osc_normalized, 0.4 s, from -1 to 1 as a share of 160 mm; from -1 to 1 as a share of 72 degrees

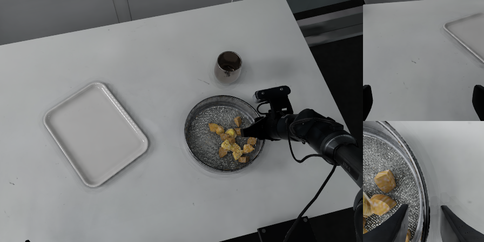R 340 -318 40, 39 8 -92, 0 -100 -8, 29. L 172 300 129, 90 5 -43, 2 -100 -8, 100. Camera 114 -47 765, 37 -9 -93, -23 -97 0

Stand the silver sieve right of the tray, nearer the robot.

[-0.144, -0.022, 0.345, 0.000, 0.000, 0.000, 0.39, 0.000, 0.000, 0.000, 0.000, 0.000, 0.000, -1.00]
